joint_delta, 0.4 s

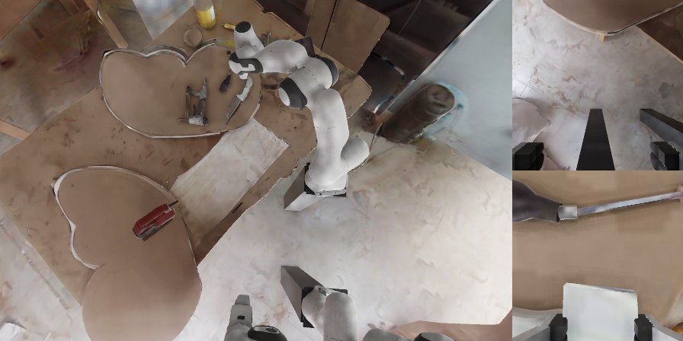R joints -53 41 0 -91 -4 134 -1, 416 -870 116, -2 -4 -100, -8 -100 5, 42. L joints 0 -38 0 -158 -1 120 45, 331 302 305, -1 -1 -100, 0 -100 1, 78. Camera 304 2 1289, 2 -25 -97, -100 -7 0

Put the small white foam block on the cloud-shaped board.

R521524497540497478514458
